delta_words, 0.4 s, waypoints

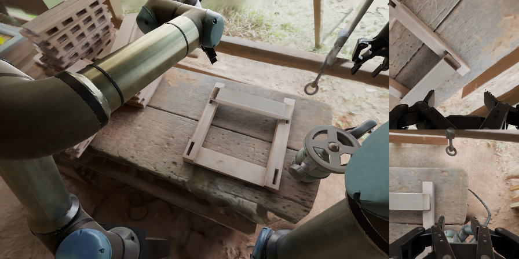R 491 439 446, 0 100 0, 93 0 -37, 50. L 22 482 626, 31 94 13, -38 0 93, 87. Camera 763, -6 86 51, 100 7 0

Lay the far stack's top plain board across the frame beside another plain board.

R right 0 tipaway 0 close 1 L left 148 up 53 away 46 ccw 31 open 1
